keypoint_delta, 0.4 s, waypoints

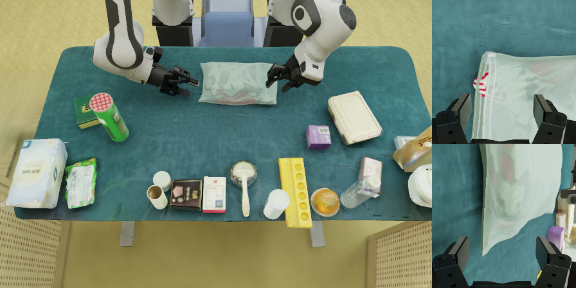R -89 880 661, 87 50 -5, 50 -87 -3, 62. L 213 868 660, -41 91 0, -91 -41 -1, 58. Camera 943, 0 89 45, 100 0 0

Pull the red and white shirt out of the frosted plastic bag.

R502504498498505500502497500 L499505499495497499503501499
